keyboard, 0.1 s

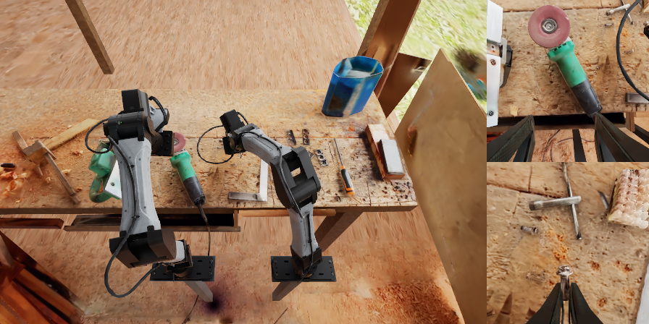R -28 824 625, -12 86 50, 98 1 22, 8. L -238 618 462, 0 89 45, 100 1 -1, 51. Camera 918, 0 83 56, 100 -1 0

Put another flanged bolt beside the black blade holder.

R> d25 f6 w11 e1 x8
